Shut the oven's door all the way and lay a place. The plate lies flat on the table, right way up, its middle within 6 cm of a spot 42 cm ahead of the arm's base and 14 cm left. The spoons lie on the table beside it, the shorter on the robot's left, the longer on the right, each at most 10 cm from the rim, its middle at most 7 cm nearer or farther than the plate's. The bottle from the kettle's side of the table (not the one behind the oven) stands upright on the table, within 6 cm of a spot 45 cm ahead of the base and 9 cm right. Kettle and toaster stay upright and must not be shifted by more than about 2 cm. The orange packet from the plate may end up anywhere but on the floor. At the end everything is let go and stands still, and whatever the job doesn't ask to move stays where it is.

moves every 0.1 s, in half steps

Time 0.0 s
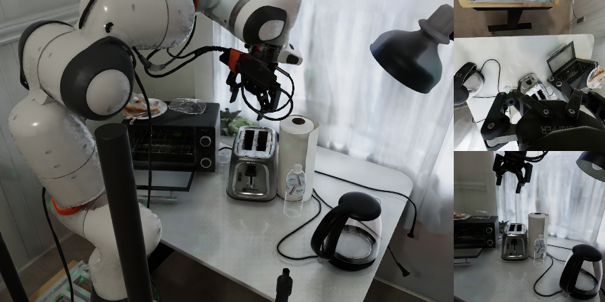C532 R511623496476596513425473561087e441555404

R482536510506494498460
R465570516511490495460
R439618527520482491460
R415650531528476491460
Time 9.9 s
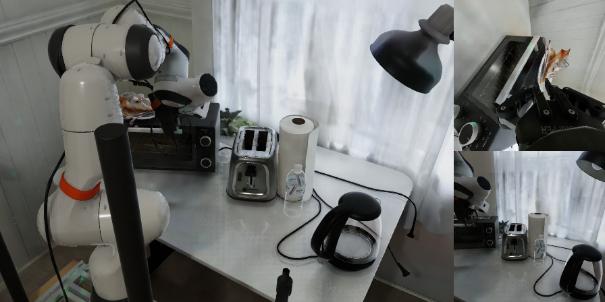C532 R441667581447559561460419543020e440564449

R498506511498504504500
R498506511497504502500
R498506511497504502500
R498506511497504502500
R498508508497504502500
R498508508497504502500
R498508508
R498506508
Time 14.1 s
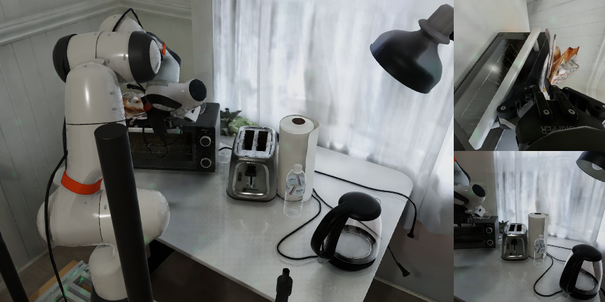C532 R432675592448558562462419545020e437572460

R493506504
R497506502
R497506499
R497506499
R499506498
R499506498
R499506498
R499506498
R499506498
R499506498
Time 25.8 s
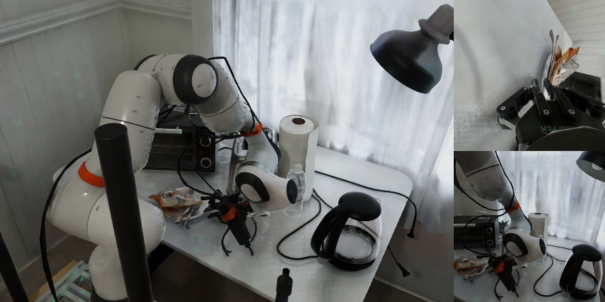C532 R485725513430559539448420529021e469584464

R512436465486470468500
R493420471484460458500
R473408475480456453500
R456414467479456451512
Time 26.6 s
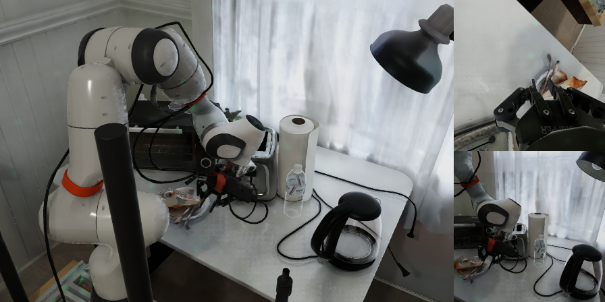C532 R481713505461592498408461508033e450566450

R423474436483458454500
R428478440485462457500
R433480444486466461500
R446496452490474471500
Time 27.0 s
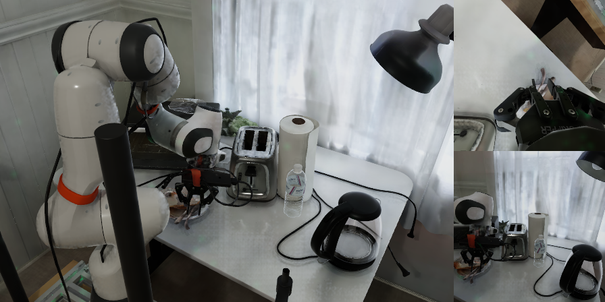C532 R472713498486597483402484489033e443561441

R458512459494480477500
R476528468495490486500
R488536475497496492500
R498526482
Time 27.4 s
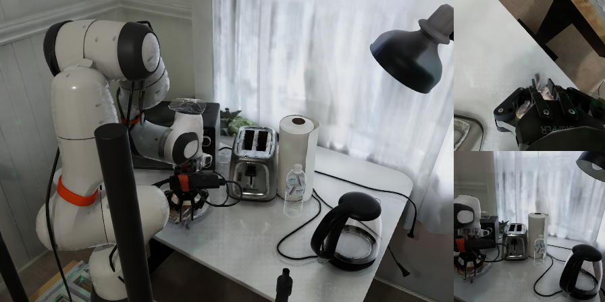C532 R468717495495598481402491482033e441561441

R501518487
R499508491
R498502494
R497498495
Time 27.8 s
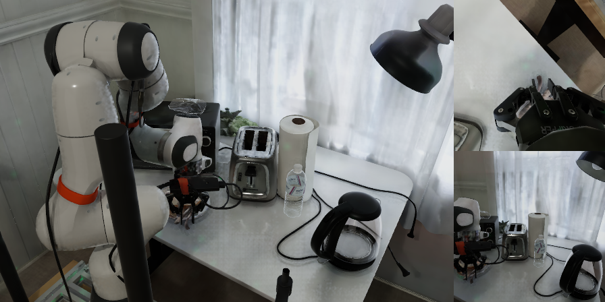C532 R468719494496598480402493482033e440561443

R497496495
R497496495
R497496495
R497496495
R497496495
R497496495
R497496495
R497496495
R497496495
R497496495
R497496495
R497496495
R496496498
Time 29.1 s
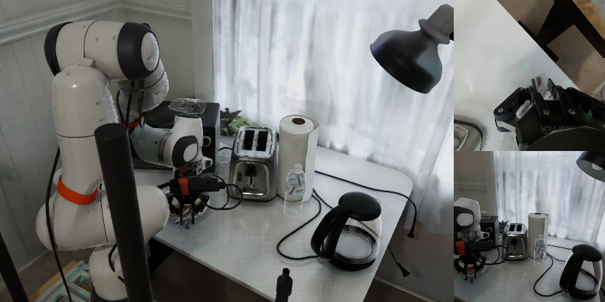C532 R468719494496598479402492483033e441561443

R497496499
R496496501
R496496501
R496496501
R496496501
R496496501
R496496501
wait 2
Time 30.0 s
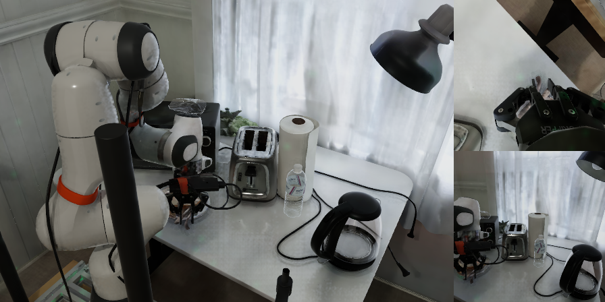C532 R468718494495598480402492483033e441561443

hold
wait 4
R502516503500498500500
R503530505500496500500
R503538505
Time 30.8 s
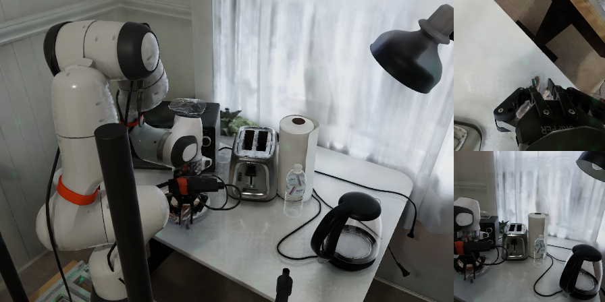C532 R467719494494598480402491484033e440561443

R506546506500494500500
R512550507501494497500
R517552508501494497500
R518542509501494497500
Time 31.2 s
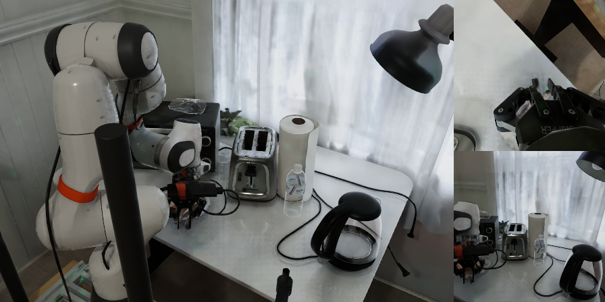C532 R466723493494598479402490484033e439563447

R518532512501494497500
R518524512501494497467
R516520513502494496467
R513518513503494498470
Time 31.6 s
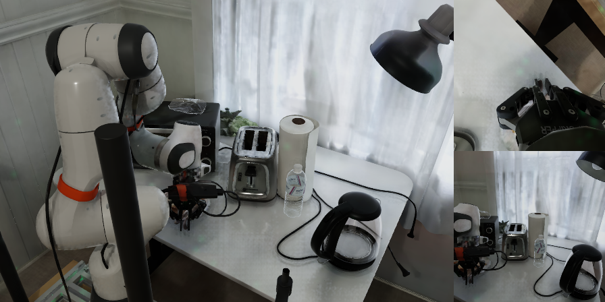C532 R466724493494598479402491484015e439564448

R513518513503494498480
R514518510502494499489
R514518510502494499493
R514518510502496499493
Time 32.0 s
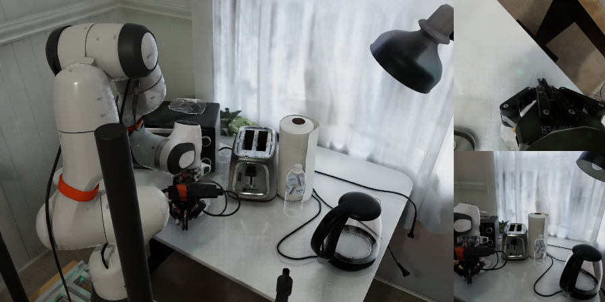C532 R466724493494598479402491483006e439564448

R514518510502496499493
R513518508
R513518508
R511518509
R511518509
R508514490
R505510472
R508478466503506498493
R511446463503516498493
